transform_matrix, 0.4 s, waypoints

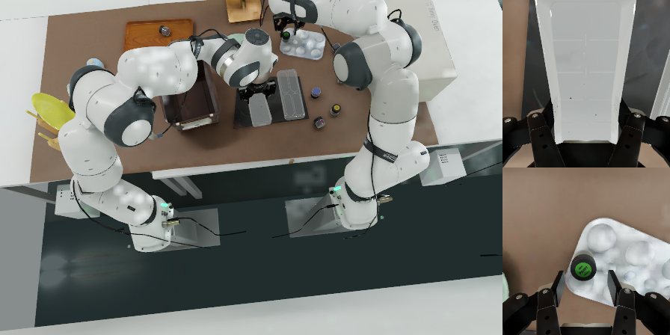R 670 -227 53, -3 1 -100, 5 -100 -1, 57. L 376 -63 41, -3 0 -100, 8 -100 0, 70. Camera -209 7 1086, 28 -2 -96, -10 -99 -1
right matrix: 0.998 0.051 -0.027 0.670 0.051 -0.999 0.007 -0.227 -0.026 -0.008 -1.000 0.053; gripper: 0.057
left matrix: 0.996 0.082 -0.034 0.376 0.082 -0.997 -0.003 -0.063 -0.034 0.000 -0.999 0.041; gripper: 0.070

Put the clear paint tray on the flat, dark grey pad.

right matrix: 1.000 0.025 -0.003 0.676 0.025 -1.000 0.000 -0.223 -0.003 0.000 -1.000 0.041
left matrix: 1.000 0.027 -0.001 0.383 0.027 -1.000 -0.001 -0.071 -0.001 0.001 -1.000 0.028; gripper: 0.031
